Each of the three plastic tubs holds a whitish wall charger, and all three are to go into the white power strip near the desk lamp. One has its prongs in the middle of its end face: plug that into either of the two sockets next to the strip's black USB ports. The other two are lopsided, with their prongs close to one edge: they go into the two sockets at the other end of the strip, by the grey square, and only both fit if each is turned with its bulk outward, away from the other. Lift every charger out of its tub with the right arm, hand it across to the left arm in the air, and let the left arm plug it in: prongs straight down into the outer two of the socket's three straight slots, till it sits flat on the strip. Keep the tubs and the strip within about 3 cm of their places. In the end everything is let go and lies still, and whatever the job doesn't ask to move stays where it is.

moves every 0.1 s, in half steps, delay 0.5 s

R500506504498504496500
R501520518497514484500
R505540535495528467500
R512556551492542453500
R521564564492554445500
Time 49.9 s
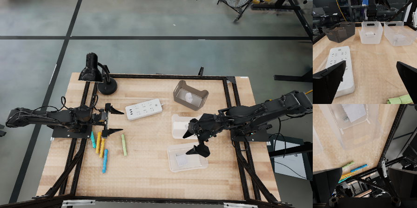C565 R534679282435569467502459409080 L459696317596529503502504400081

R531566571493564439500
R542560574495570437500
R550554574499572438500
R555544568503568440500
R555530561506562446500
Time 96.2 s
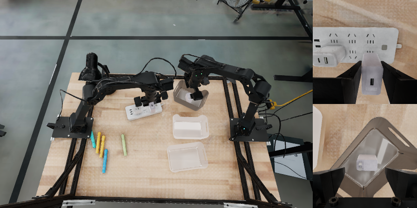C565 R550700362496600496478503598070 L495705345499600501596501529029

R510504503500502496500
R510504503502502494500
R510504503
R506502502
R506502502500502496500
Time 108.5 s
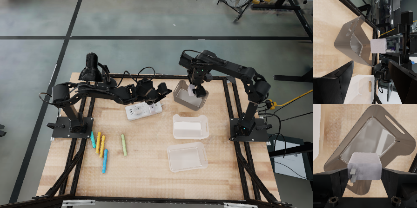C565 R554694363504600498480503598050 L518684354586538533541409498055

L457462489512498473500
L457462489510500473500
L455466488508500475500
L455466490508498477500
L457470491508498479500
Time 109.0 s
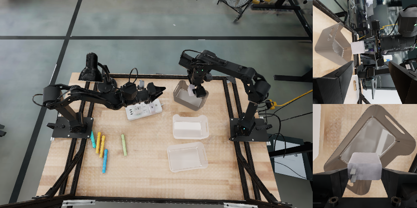C565 R554694363504600498480503598050 L510674351593510537516402488055

L459472491508498481500
L461474491507498483500
L465480491505498484500
L470484494505500488500
L476486494503500490500
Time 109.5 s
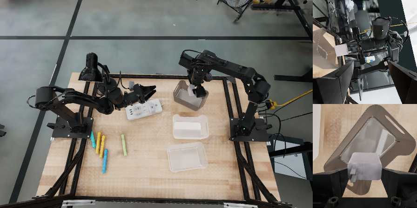C565 R554694363504600498480503598050 L499665349592487537495402480055

L482490497503498492500
L490494499
L496496500
hold
hold
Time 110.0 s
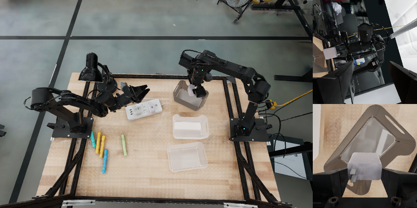C565 R554694363504600498480503598050 L491660347589475537483405475055

hold
hold
R492502499500500504490
R470498502499502516490
R438494503498502530490
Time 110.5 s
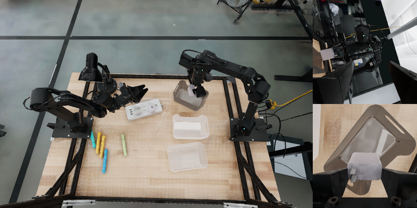C565 R554694363504600498480503598050 L490659347589472537481405474055

R408486503494502546490
R386472501491502558490
R374454498489498565490
R370436496489492569490
R377418488488486573490
R389406481488482571490
R408400475489478567490
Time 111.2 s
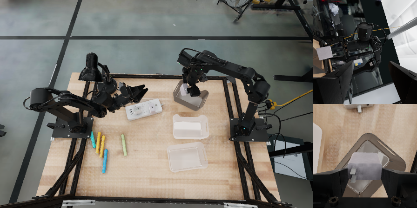C565 R538692364475597494481501598050 L490659347589472537481405474055

R428398470491474560490
R448408468494472552490
R466422469495474542490
R480440474498478532490
R491466483499488518490
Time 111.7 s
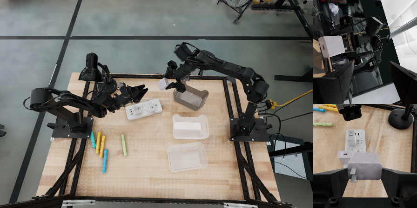C565 R508673361426564480472497596050 L490659347589472537481405474055

R496486494500496506490
hold
hold
hold
hold
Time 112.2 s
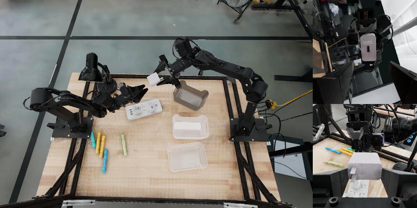C565 R499656355414535463457489589050 L490659347589472537481405474055

L504498502498500498500
L508494505
L513486509494502494500
L517484511491502491500
L513490507494502494500
L510494505498500498495
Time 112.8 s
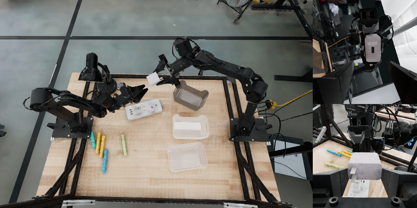C565 R499656354414535462457490590050 L490659347589472537481405474055

L510494505500500500495
L510494507
L510496505
L510496503
L506498502
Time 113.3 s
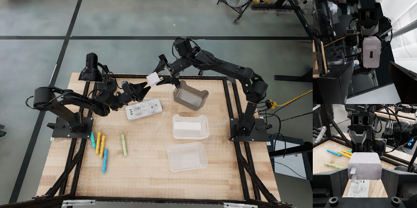C565 R499656354414535462457490589050 L493656349587470538477405478054

L506498502
L508496503
L510494503
L510496503
L508496505
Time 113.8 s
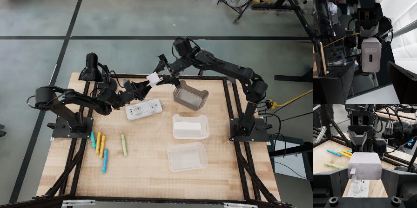C565 R499656354414535462456490589050 L495655350587470538477405478051

L508496503
L506496502
L506498502
L508498503
L508496503
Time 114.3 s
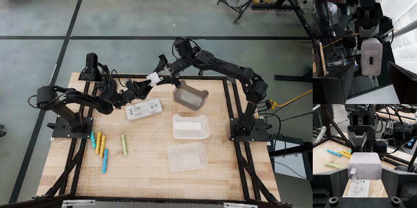C565 R499656354414535462457490589050 L497655351587470538477405478051

L504496502
hold
L500500500498500498460
L500498498498500498460
L500500498500500500463
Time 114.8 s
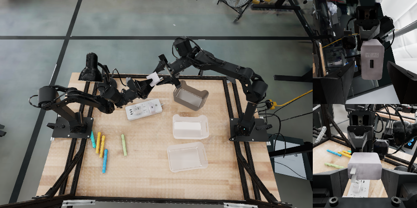C565 R499656354414535462456490589050 L499654352587470538477405478051

L500500500500500500473
L500500500500500500473
L500500500500500500473
hold
hold
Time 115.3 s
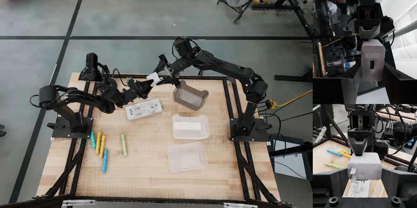C565 R499656354414535462456490589050 L499654352587470538477405479029

hold
hold
hold
R500500500500500500521
R500500500500500500521
R500502500500500500518
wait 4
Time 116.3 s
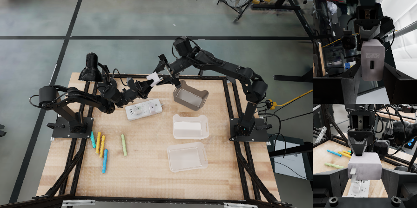C565 R499656354414535462456490589066 L499654352587470538477405479029

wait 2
R504498502
R508496503
R515494507
R523492510
R527492512
R527492512
R517496507
R517494507
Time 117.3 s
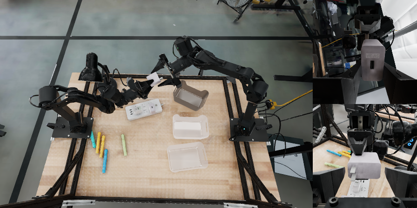C565 R500655355414535462457490590069 L499654352587470538477405479029

R523494508
R519494508
R518496503 L500502500498500504490
R524494500 L500506500498500506490
R520496502 L500504500
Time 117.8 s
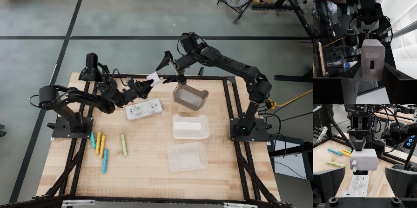C565 R506653358414535462457490590069 L499654352587470538477405479029

R520498500 L500508500495500512490
R524498498 L498516500492500519490
R520498500 L498512500493500513490
R520498500 L498514502493500517490
R524496500 L498520502490502527490
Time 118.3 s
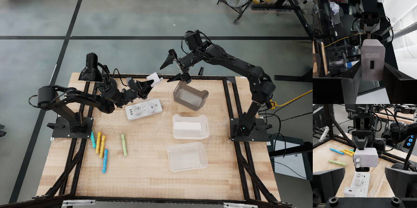C565 R511651359414534462457490590069 L499655352588473539479404480029

R520496498 L498518500492502523490
R520498500 L498520500490500523490
R524498498 L498520502488500527490
R520498500 L498516502490500521490
R520498498500500500506 L498518500490500521490
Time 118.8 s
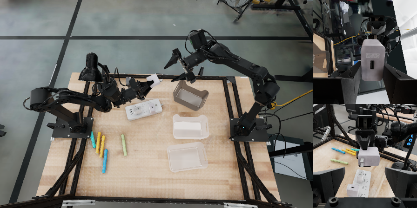C565 R517650359414534462457490590069 L499659352591491540496401487029

R524498498500500500506 L498520502490500527490
R520498500 L498516502490500521490
R520498500500500500505 L498516500490500521490
R526498500500500500505 L498520500488500527490
R520498500 L498516500492502521490
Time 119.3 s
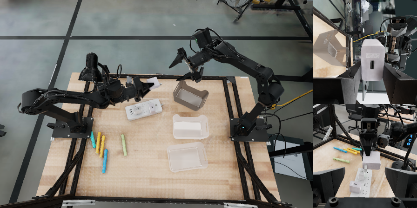C565 R522649358414534462457490590072 L498664352591512540515401495029

R520498498 L496518502492502521490
R524496498 L496524500488500527490
R520496500 L498516500490500521490
R520498500 L498518502490500523490
R524496498 L496522502490500529490
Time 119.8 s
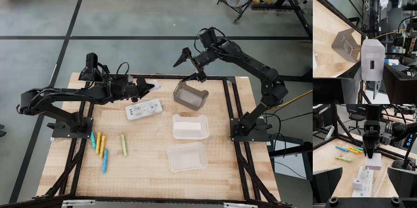C565 R528648359414534463457489589079 L498669352586536537537407504029

R520496500 L496516500492500521490
R520498498 L496518500490502521490
R524496498 L498522502488500527490
R520496500 L496516500490500521490
R520496500 L496520498490500523490
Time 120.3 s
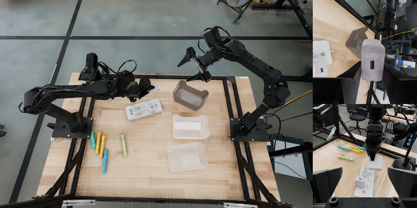C565 R533647358414534462457489590079 L497674352576556532556418512029

R524496498 L496524500488502531490
R522498500 L496528502485502537490
R516498501 L494530502485500537490
R508498501 L494530500485500537490
L492528499487500535490
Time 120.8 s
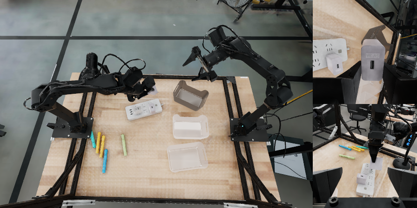C565 R538646358414534462457490589079 L496679352564572527570431518029

L494514500492502521490
L496514500492500519490
L496518500490500523490
L494518500490500523490
L494516500490500521490
